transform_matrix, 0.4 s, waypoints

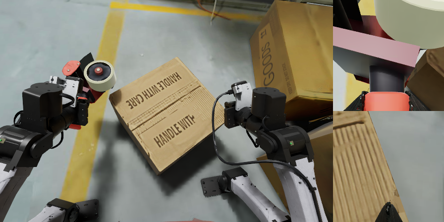R 248 -290 269, 70 5 -71, 13 -99 5, 0. L 321 179 278, 69 -23 -69, -31 -95 1, 29. Camera 32 2 822, 37 -14 -92, -17 -98 8
right matrix: 0.705 0.130 0.697 0.248 0.128 -0.990 0.054 -0.290 0.698 0.051 -0.715 0.269; gripper: 0.000
left matrix: 0.659 -0.310 0.685 0.321 -0.210 -0.951 -0.229 0.179 0.723 0.007 -0.691 0.278; gripper: 0.029

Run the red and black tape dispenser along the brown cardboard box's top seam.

right matrix: 0.772 0.263 0.579 0.254 0.277 -0.959 0.066 -0.301 0.572 0.109 -0.813 0.270
left matrix: 0.536 -0.007 0.844 0.403 0.031 -0.999 -0.028 0.212 0.843 0.041 -0.536 0.271; gripper: 0.000
